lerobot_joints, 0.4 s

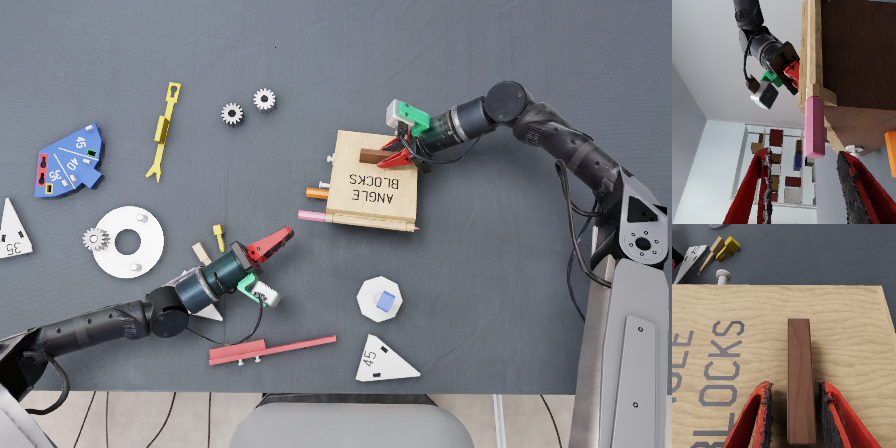R joints 21 156 -120 46 -60 -56, 500 -84 88, -19 80 -57, 88 -12 -46, 23. L joints 10 127 -63 10 -25 123, 364 96 125, 52 -85 0, -6 -3 -100, 35. Camera 279 0 995, 11 1 -99, -2 -100 -1
{"right_j1.pos": 20.6, "right_j2.pos": 155.9, "right_j3.pos": -120.0, "right_j4.pos": 46.2, "right_j5.pos": -59.9, "right_j6.pos": -56.4, "right_grip.pos": 23, "left_j1.pos": 10.4, "left_j2.pos": 127.1, "left_j3.pos": -62.5, "left_j4.pos": 10.3, "left_j5.pos": -25.2, "left_j6.pos": 123.3, "left_grip.pos": 36}

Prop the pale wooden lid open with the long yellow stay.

{"right_j1.pos": 20.6, "right_j2.pos": 155.9, "right_j3.pos": -120.0, "right_j4.pos": 46.2, "right_j5.pos": -59.9, "right_j6.pos": -56.4, "right_grip.pos": 23, "left_j1.pos": 5.6, "left_j2.pos": 123.1, "left_j3.pos": -64.9, "left_j4.pos": 23.7, "left_j5.pos": -16.9, "left_j6.pos": 104.1, "left_grip.pos": 36}
